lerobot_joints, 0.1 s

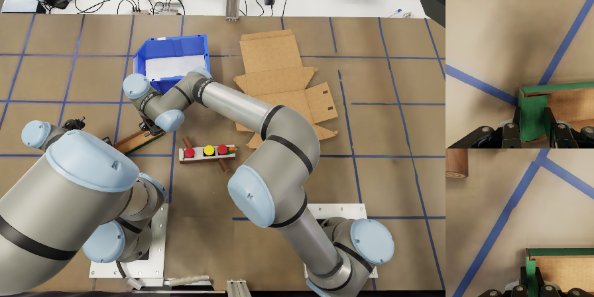R joints 138 -41 66 -116 -90 197, 422 295 25, 0 0 -100, -52 86 0, 9. L joints -35 -83 -147 -45 77 26, 310 484 33, 12 -21 -97, 49 -84 24, 27. Camera 28 52 959, 31 -1 -95, 0 -100 1
{"right_j1.pos": 137.7, "right_j2.pos": -40.6, "right_j3.pos": 66.3, "right_j4.pos": -116.2, "right_j5.pos": -90.5, "right_j6.pos": 196.9, "right_grip.pos": 11, "left_j1.pos": -34.8, "left_j2.pos": -82.8, "left_j3.pos": -147.4, "left_j4.pos": -45.1, "left_j5.pos": 77.2, "left_j6.pos": 25.8, "left_grip.pos": 31}

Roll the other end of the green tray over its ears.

{"right_j1.pos": 137.7, "right_j2.pos": -40.6, "right_j3.pos": 66.3, "right_j4.pos": -116.2, "right_j5.pos": -90.5, "right_j6.pos": 196.9, "right_grip.pos": 0, "left_j1.pos": -43.5, "left_j2.pos": -83.8, "left_j3.pos": -147.5, "left_j4.pos": -38.9, "left_j5.pos": 86.1, "left_j6.pos": 16.5, "left_grip.pos": 31}
